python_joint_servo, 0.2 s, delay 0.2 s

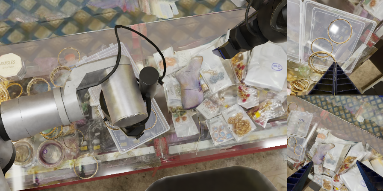R joints -70 -75 42 -98 -94 79 -79, 455 -219 201, 30 32 -90, 51 -85 -13, 103. L joints -82 42 -69 -105 81 90 63, 319 61 67, -1 0 -100, -82 -57 1, 4. Camera 134 40 966, 27 -5 -96, -16 -99 0
right.servo_j([-1.216, -1.309, 0.731, -1.717, -1.649, 1.371, -1.372])
right.gripper.move(0.103)
left.servo_j([-1.427, 0.728, -1.196, -1.827, 1.415, 1.577, 1.108])
left.gripper.move(0.004)

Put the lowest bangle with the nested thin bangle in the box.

left.servo_j([-1.416, 0.640, -1.240, -1.815, 1.359, 1.556, 1.043])
left.gripper.move(0.000)
